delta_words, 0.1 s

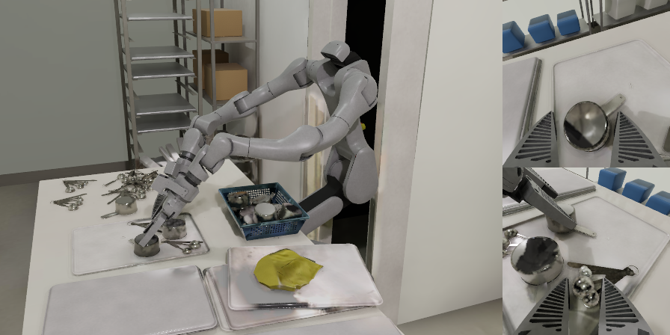R -333 802 1643, -34 73 -59, -91 -9 41, 56. L -351 774 1447, -63 75 -20, -11 17 98, 107. Camera 830, 0 34 94, 100 0 0

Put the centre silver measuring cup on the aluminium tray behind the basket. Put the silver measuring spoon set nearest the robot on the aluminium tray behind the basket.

R up 2 tipaway 0 open 2 L right 1 up 1 tipaway 0 open 2
